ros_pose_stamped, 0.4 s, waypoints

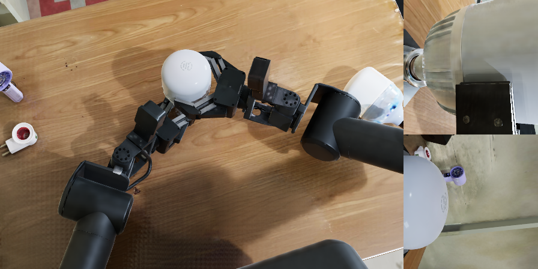R 483 6 128, 55 83 -3, 82 -55 -13, 96. L 464 3 21, 54 -75 -38, -82 -58 0, 33. Camera 144 57 1044, 23 -6 -97, -26 -96 0
right_pose: {position: {x: 0.4828, y: 0.0063, z: 0.1276}, orientation: {x: -0.653, y: -0.297, z: -0.591, w: 0.369}}
right_gripper: {position: 0.0962}
left_pose: {position: {x: 0.4644, y: 0.0025, z: 0.0209}, orientation: {x: 0.738, y: -0.382, z: 0.494, w: 0.255}}
left_gripper: {position: 0.0334}

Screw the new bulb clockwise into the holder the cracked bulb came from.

right_pose: {position: {x: 0.4856, y: 0.0014, z: 0.1276}, orientation: {x: -0.705, y: -0.202, z: -0.626, w: 0.267}}
right_gripper: {position: 0.0554}
left_pose: {position: {x: 0.4636, y: 0.0014, z: 0.0207}, orientation: {x: 0.739, y: -0.379, z: 0.496, w: 0.254}}
left_gripper: {position: 0.0000}
